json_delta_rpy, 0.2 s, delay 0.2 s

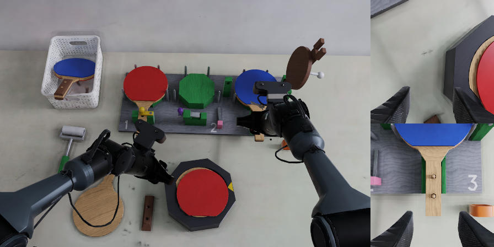R 428 -235 131, 39 0 -92, 0 -100 0, 44. L 317 39 91, 25 -31 -92, -52 -84 14, 45. Camera -2 -50 946, 46 2 -89, 4 -100 0

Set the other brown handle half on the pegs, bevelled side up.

{"right": {"grip": 0.46}, "left": {"position": {"x": -17.0, "y": 4.9, "z": -5.5}, "rotation": {"roll": 1.8, "pitch": 1.4, "yaw": 4.3}, "grip": 0.46}}
